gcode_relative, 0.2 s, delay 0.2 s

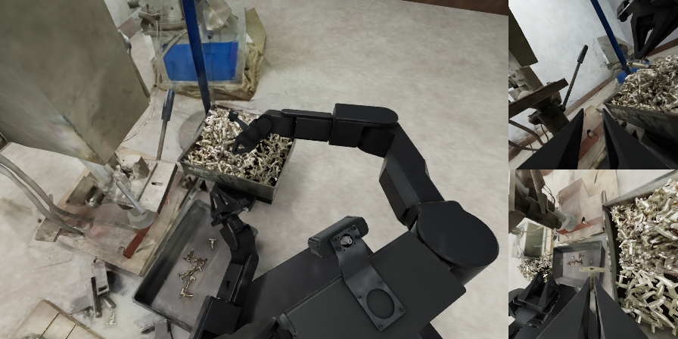R 558 -20 440, 21 62 -75, 56 -71 -43, 6. L 454 104 405, 97 5 23, 16 -85 -50, 27. Camera 40 187 1146, 49 -27 -83, -48 -88 0

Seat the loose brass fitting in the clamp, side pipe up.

T1 G91 G1 X2.2 Y5.7 Z3.5 A1.1 B2.1 C-4.9 S0.0
T2 G91 G1 X12.6 Y-22.0 Z13.2 A3.4 B-2.9 C1.0 S28.4
